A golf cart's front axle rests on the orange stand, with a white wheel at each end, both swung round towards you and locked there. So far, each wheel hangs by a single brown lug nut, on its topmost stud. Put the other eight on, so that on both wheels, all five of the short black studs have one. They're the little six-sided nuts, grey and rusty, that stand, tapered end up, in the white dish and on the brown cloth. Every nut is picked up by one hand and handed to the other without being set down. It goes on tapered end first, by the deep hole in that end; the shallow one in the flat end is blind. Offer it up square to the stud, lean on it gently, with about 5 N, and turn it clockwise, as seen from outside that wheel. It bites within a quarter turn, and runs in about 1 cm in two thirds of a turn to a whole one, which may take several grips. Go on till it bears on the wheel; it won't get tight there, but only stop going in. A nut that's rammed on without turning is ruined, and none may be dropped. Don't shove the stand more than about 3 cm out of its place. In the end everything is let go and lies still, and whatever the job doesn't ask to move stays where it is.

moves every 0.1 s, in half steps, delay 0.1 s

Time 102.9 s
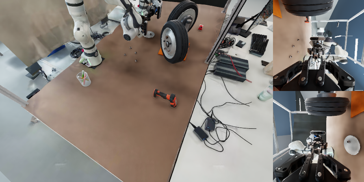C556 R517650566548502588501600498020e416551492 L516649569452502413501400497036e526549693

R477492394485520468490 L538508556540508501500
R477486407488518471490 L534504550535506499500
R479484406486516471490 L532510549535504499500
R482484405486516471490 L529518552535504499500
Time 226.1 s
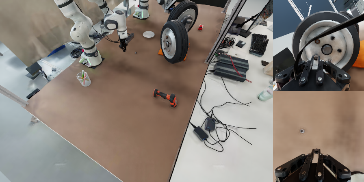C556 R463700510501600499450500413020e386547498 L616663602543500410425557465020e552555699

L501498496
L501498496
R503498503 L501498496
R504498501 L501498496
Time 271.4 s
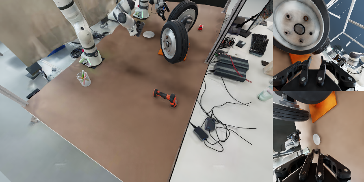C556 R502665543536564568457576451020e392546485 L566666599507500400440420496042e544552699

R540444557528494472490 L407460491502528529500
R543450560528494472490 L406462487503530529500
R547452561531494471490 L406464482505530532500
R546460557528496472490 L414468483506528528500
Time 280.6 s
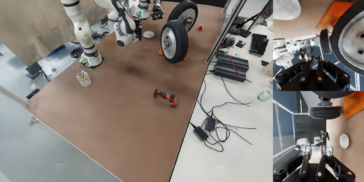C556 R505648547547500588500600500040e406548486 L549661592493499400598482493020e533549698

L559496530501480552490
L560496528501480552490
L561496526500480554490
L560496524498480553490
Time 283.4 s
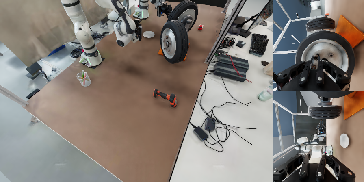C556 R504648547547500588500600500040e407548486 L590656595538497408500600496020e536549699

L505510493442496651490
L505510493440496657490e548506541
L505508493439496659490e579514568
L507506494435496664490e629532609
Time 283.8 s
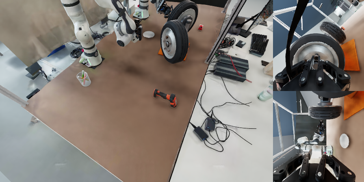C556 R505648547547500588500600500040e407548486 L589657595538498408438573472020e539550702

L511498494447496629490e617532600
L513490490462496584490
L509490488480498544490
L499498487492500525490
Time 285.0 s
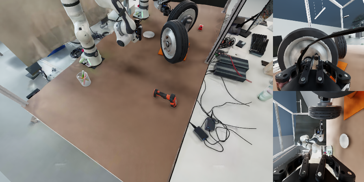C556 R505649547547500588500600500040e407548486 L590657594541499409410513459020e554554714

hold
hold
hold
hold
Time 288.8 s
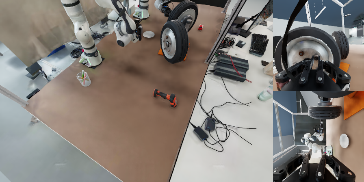C556 R505649547547500588500600500040e407548486 L592657590542499409410514458020e572566727

L501502496e522524515
L501502496e520522514
L501502496
L501502496
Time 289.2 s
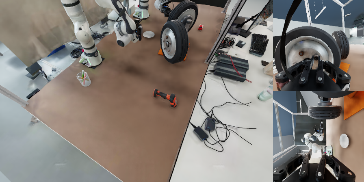C556 R505649547547500588500600500040e407548486 L593657590543499409410514458020e573568728

hold
L501500498506500490490
L501498498511500478490
L501498498531498437490e476474473
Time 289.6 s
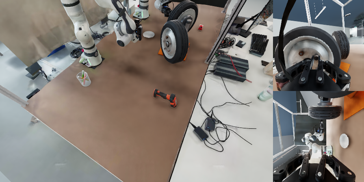C556 R505649547547500588500600500040e407548486 L593657590543499410411516458020e574569729

L501498498548498401490e453452451
L497498501561498374490
L495500502569498359490
L495500502572498352490e392412399
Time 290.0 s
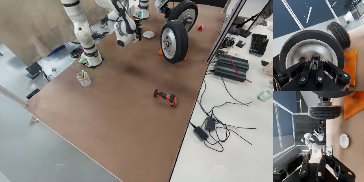C556 R505649547547500588500600500040e407548486 L593657590543499410429562466020e572567727

L496500505573498348490e385418399
L495500507574498346490
L495502507573498344490
L494502509573498344490e398450416
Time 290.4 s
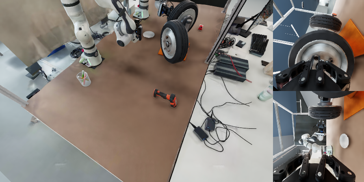C556 R505649547547500588500600500040e407548486 L593656589542499409492600496020e562558717

L494502510574498344490e415462438
L493502512574496346490
L494502510574496344490
L494502509574498344490
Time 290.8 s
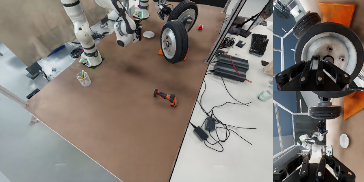C556 R505649547547500588500600500040e407548486 L593656589542499409561574528020e554554709

L496502505575498343490
L497502503577498339490e477492482
L499502502577498339490e484494485
L500502500578496335490
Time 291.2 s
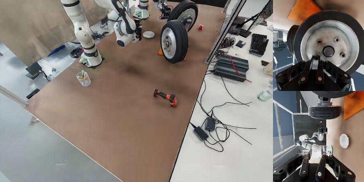C556 R505649547547500588500600500040e407548486 L593656588542499409591504542020e552554708

L501502496580496331490
L502502494581496328490
L505502493583496324490
L503502493584496320490
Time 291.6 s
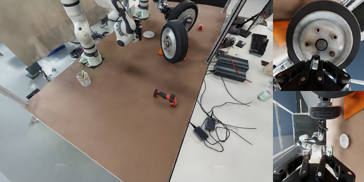C556 R505649547547500588500600500040e407548486 L593657588542500409568434532020e553554708

L503502493586496315490
L503502493568496355490
L504502495550496395490e508504501
L504500495532496435490
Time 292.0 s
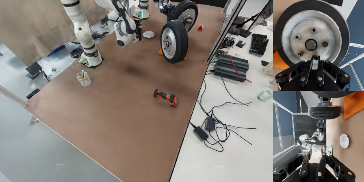C556 R505649547547500588500600500040e407548486 L593657588542499409508400505020e554554708

L501500496517496468490
L500500500500500500490
L500500500500500500490
hold
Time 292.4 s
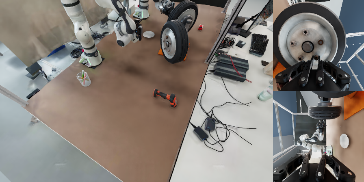C556 R505649547547500588500600500040e407548486 L593657588542499409490401497020e555555708

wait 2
Le488494493
Le488496493
hold
L500500500501500496490e488496493
L500500500506500490490e490496494
L500500500511498478490e490496494
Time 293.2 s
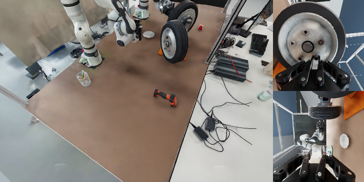C556 R505649547547500588500600500040e407548486 L593657588542499409490401497020e556555709

L501500498515498467490e491496494
L501500498521498457490e493498495
L501500498525498448490e495498496
L501500496528498440490e497498497
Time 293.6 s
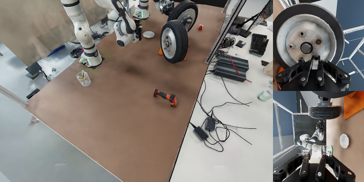C556 R505649547547500588500600500040e407548486 L593657588541499409475404490020e556555709

L503500497532496435490e499500497
L503500497533496433490e501500498
L504500495533496433490e502500501
L504500495532496435490e502502501
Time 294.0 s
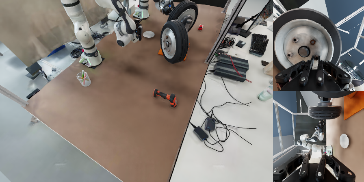C556 R505649547547500588500600500040e407548486 L594657588541499409447418477020e556555709

L504500495531496439490e504502501
L504500495528496446490e504502501
L504500495521496457490e504502501
L504500495515496472490e502502501
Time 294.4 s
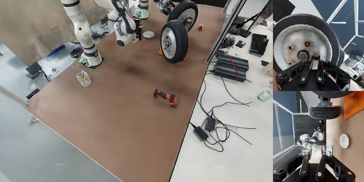C556 R505649547547500588500600500040e407548486 L594657588541499409426441467020e556555709

L504500495511496483490e503502499
L504500495506496491490
L504500495504496495490
L504500495503496497490
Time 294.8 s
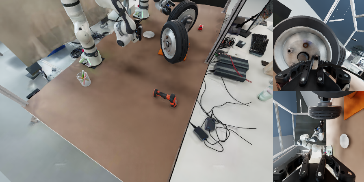C556 R505649547547500588500600500040e407548486 L594657588541499409422449465020e557555710

L504500495503496497490
L504500495503496497490
L504500495
L504500495
L504500495
L504500495503496499522
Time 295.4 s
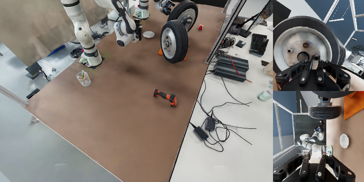C556 R505649547547500588500600500040e407548486 L594657588541499409421449465020e557556710

L504500495503496499522
L504500495503496499522
L503500497503496499514
L502502501502496501505
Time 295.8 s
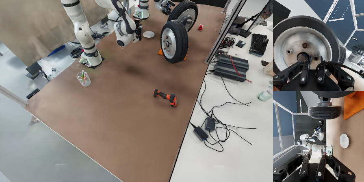C556 R505649547547500588500600500040e407548486 L594657587542499409421450464040e557556710

hold
hold
hold
L500500504
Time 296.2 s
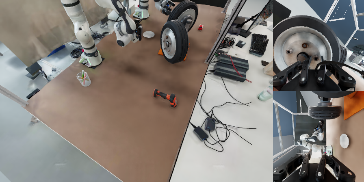C556 R505649547547500588500600500040e407548486 L594657586543500409421450463042e558556710

L500500504
L500500504
L502502505
L504502506
L504502506
L504502506
L504502506
L502502505
L503500503
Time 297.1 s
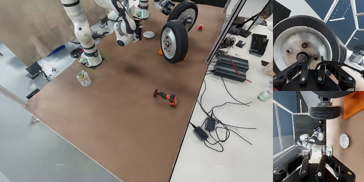C556 R505649547547500588500600500040e407548486 L594657586542500409421451463042e557556710

L503500503
L504500501
L504500501
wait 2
Le502502501
L502498501496500505500e502502501
L502498501494500510500e502502501
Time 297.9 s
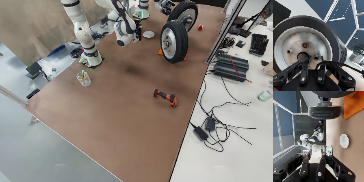C556 R505649547547500588500600500040e407548486 L594657587543500410422451463042e557556710

L502498501491500518500e502502501
L500498500487500523500e502502501
L498498499485500528500e502502501
L498498499482500534500e502502501
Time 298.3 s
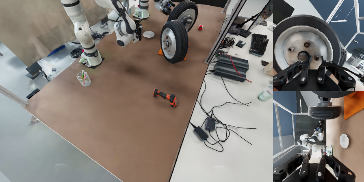C556 R505649547547500588500600500040e407548486 L594657587543500410427442465042e557556710

L498498499480500539500e502502501
L498498499477500542500e502502501
L496498499475500548500e502502501
L496498499473502552500e502502501
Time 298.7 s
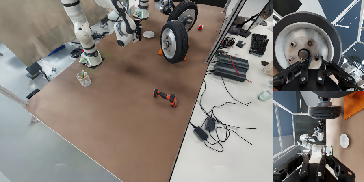C556 R505649547547500588500600500040e407548486 L594657587543500410440425471042e557556710

L496496499472502555500e502502501
L496496499471502557500e502502501
L496496499470502559500e504502501
L495496496469502561500e504502501
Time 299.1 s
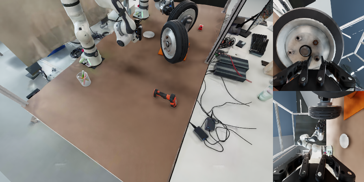C556 R505649547547500588500600500040e407548486 L595657587544500410465408483042e557556710

L493496495469502563500e504502501
L493496495466502564500e504502501
L491496494466502564500e504502501
L491496494466502564500e504502501
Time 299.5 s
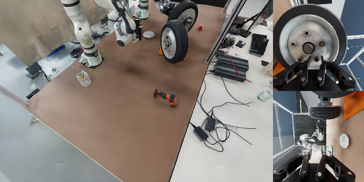C556 R505649547547500588500600500040e407548486 L595657588544500410497400499042e557556710

L491496494466504564500e504502501
L491496494467504562500e504502501
L491496494469504561500e504502501
L490496494470504559500e504502501
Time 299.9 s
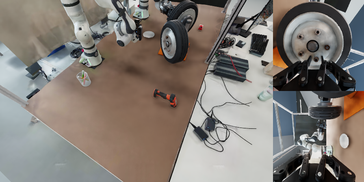C556 R505649547547500588500600500040e407548486 L595657588545500410531406515042e557556710

L490496494472504555500e504502501
L490496494473504552500e504502501
L488496493475504548500e504502501
L488496493476504544500e504502501
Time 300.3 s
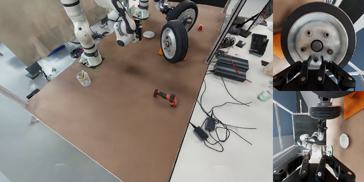C556 R505649547547500588500600500040e407548486 L595657588545501411557423528042e557556710

L488496493477504541500e504502501
L488496493480504535500e504502501
L488496493484504530500e504502501
L488496493486504525500e504502501
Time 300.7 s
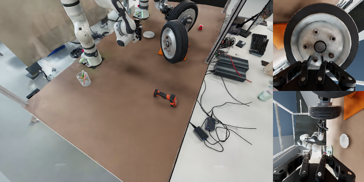C556 R505649547547500588500600500040e407548486 L595657588545501411572441536042e557556710

L488494493489504517500e504502501
L488494493492504510500e504502501
L488494493496504505500e504502501
L488494493
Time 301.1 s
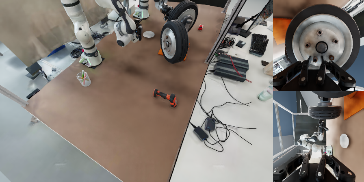C556 R505649547547500588500600500040e407548486 L595657588545501411578451539042e557556710

L488494493
L490496494
L491498496
L493498497
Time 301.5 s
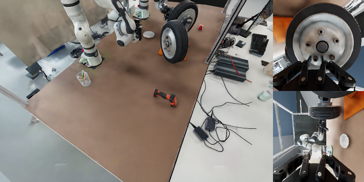C556 R505649547547500588500600500040e407548486 L595657587544501410579452539042e557555710

L493498497
L493498495
L493498495
L495500496
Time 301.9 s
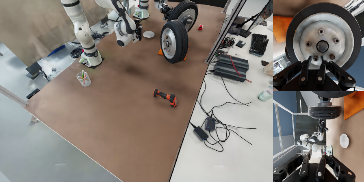C556 R505649547547500588500600500040e407548486 L594657587544501410579452539042e557555710

L497500497
hold
hold
hold
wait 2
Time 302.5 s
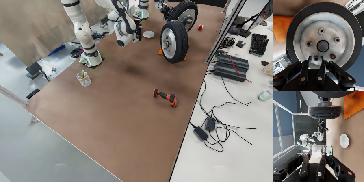C556 R505649547547500588500600500040e407548486 L594657587544500410579451538042e557556710

hold
hold
hold
hold
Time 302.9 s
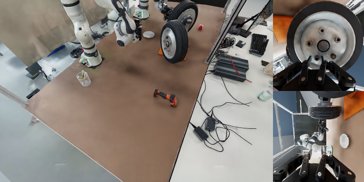C556 R505649547547500588500600500040e407548486 L593657587543500410579451538042e557556710

hold
L501498498498500499460
L501498498498500499460
L501498498498500499461
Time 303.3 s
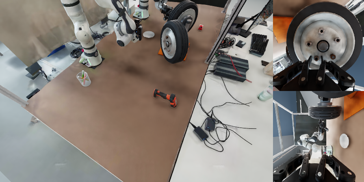C556 R505649547547500588500600500040e407548486 L594657587543500410579451538034e558556710

L499498497500500500471
L499498497500500500479
L499498497500500500480
L499498497500500500480
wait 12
Le496498499
L499498497502500494490e496498499
L499496497505500487490e496498499
L499496497508500480490e496498499
